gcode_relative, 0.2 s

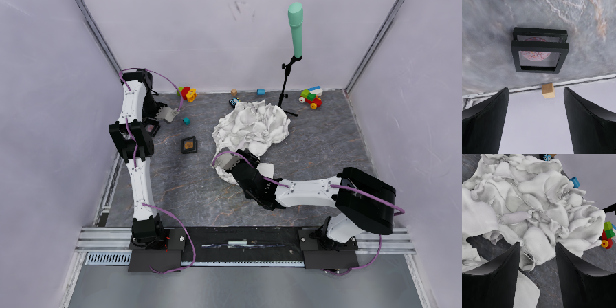R 283 -6 153, 93 28 -24, 37 -65 67, 39. L 504 419 92, 3 8 -100, -96 28 -1, 60. Camera -111 12 852, 49 3 -87, 1 -100 -3

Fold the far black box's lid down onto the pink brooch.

T1 G91 G1 X0.0 Y0.0 Z0.0 A0.0 B0.0 C0.0 S40.0
T2 G91 G1 X-0.3 Y-0.2 Z-0.4 A0.0 B0.0 C0.0 S60.3
